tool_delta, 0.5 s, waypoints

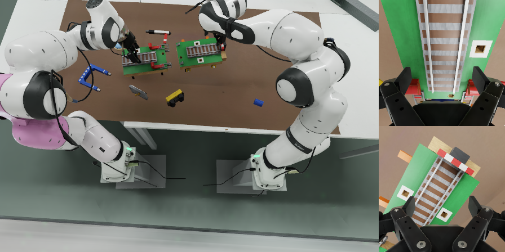R 123 876 729, 4 100 2, 66 -1 -75, 82. L -249 927 671, 25 97 3, -17 1 99, 87. Camera 1042, 1 95 30, 100 -1 0

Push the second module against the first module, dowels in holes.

R476475526500495549505 L502504496498500501499
